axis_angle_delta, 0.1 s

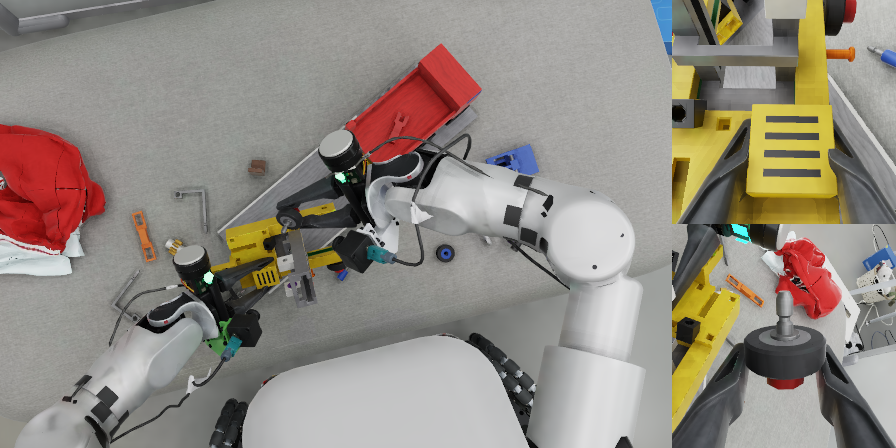R 293 30 225, 2 91 -41, 65 30 70, 29. L 239 82 103, 31 -86 -41, -82 -2 -57, 28. Camera 204 9 1023, 9 -3 -100, -22 -97 1

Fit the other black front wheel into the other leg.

right position: 0.1 -0.1 -0.1; rotation: -0.50 -0.76 0.42 4.6; gripper: 0.0
left position: 0.0 0.0 0.0; rotation: 0.13 -0.98 -0.15 0.2; gripper: 0.0
